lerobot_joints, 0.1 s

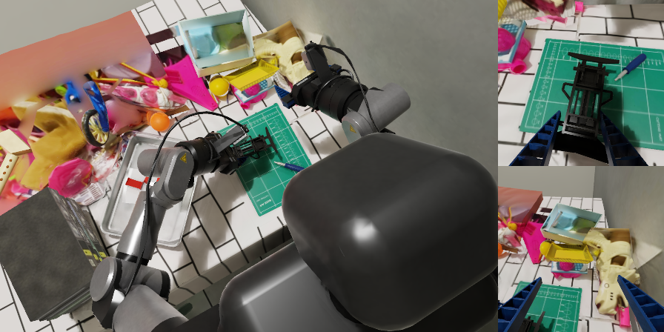R joints -6 -15 -4 -137 166 -79 94, 440 -228 224, 80 9 -60, 11 -99 0, 101. L joints -42 29 -43 -81 -103 -57 -36, 384 -32 68, 5 -68 -73, -100 -7 0, 51. Camera 97 95 1004, 24 -13 -96, -49 -87 0
{"right_j1.pos": -5.7, "right_j2.pos": -15.0, "right_j3.pos": -4.4, "right_j4.pos": -136.8, "right_j5.pos": 165.7, "right_j6.pos": -78.8, "right_j7.pos": 93.6, "right_grip.pos": 100, "left_j1.pos": -42.0, "left_j2.pos": 29.4, "left_j3.pos": -42.8, "left_j4.pos": -80.8, "left_j5.pos": -102.9, "left_j6.pos": -57.1, "left_j7.pos": -35.8, "left_grip.pos": 50}

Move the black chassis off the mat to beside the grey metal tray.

{"right_j1.pos": -5.7, "right_j2.pos": -15.0, "right_j3.pos": -4.4, "right_j4.pos": -136.8, "right_j5.pos": 165.7, "right_j6.pos": -78.8, "right_j7.pos": 93.6, "right_grip.pos": 100, "left_j1.pos": -34.8, "left_j2.pos": 35.6, "left_j3.pos": -42.2, "left_j4.pos": -91.8, "left_j5.pos": -105.6, "left_j6.pos": -55.1, "left_j7.pos": -40.8, "left_grip.pos": 9}
